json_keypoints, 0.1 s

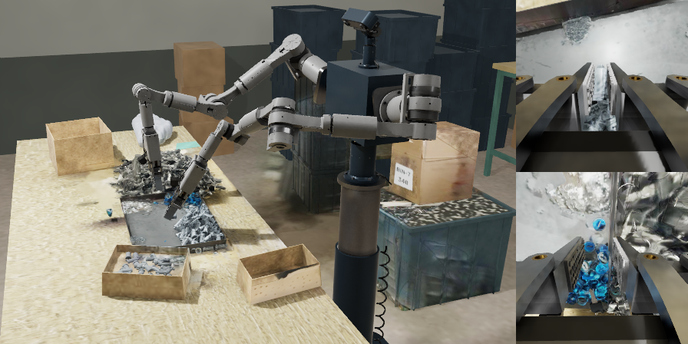R 589 -307 75, -9 0 -100, 0 -100 0, 28. L 602 -54 71, 50 -14 -85, -28 -96 0, 12. Camera 942 1674 845, -32 -88 -34, -94 35 0
{"right": {"points": [599.3, -308.0, 194.1, 588.7, -283.3, 74.7, 588.4, -331.7, 74.5]}, "left": {"points": [541.4, -36.6, 173.6, 597.3, -69.4, 71.4, 606.5, -38.5, 71.5]}}

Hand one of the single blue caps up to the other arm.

{"right": {"points": [599.3, -308.0, 194.1, 588.7, -283.5, 74.7, 588.5, -331.6, 74.5]}, "left": {"points": [540.3, 10.5, 204.3, 597.9, -19.2, 102.5, 605.0, 4.7, 102.6]}}
